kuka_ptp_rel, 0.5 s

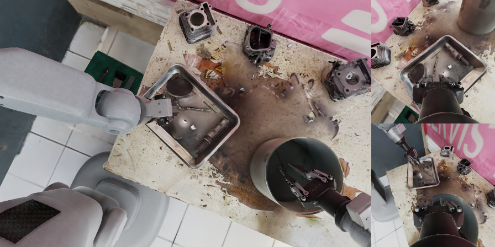R joints -67 -32 3 80 74 9 -67, 401 -502 233, 27 45 -85, 86 -51 0, 28. L joints 126 87 -84 -100 -129 26 -26, 452 -152 89, 30 -31 -90, -86 -49 -12, 21. Camera 351 -227 876, 9 4 -100, 39 -92 0

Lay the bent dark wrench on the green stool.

R: PTP_REL {A1 0.64, A2 0.29, A3 -0.46, A4 0.36, A5 -0.14, A6 0.11, A7 0.18}
R: GRIP(28.9)
L: PTP_REL {A1 1.71, A2 0.88, A3 0.36, A4 1.68, A5 1.01, A6 -0.35, A7 0.13}
L: GRIP(20.7)
